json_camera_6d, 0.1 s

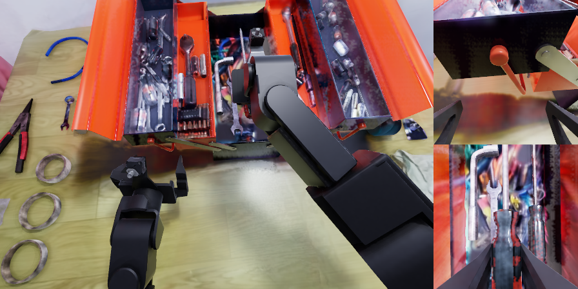R 78 -124 501, -4 -8 100, 100 -5 3, 33. L -134 36 475, 1 -70 71, 100 1 0, 99. Camera 556, 0 -40 -92
{"right": {"position": [0.078, -0.124, 0.501], "rotation": [-0.044, -0.995, -0.084, 0.998, -0.047, 0.032], "gripper": 0.033}, "left": {"position": [-0.134, 0.036, 0.475], "rotation": [0.012, -0.709, -0.705, 1.000, 0.014, 0.003], "gripper": 0.099}}

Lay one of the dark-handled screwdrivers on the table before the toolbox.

{"right": {"position": [0.084, -0.133, 0.495], "rotation": [-0.041, -0.993, -0.107, 0.999, -0.044, 0.020], "gripper": 0.020}, "left": {"position": [-0.136, 0.036, 0.474], "rotation": [0.012, -0.709, -0.705, 1.000, 0.014, 0.003], "gripper": 0.099}}
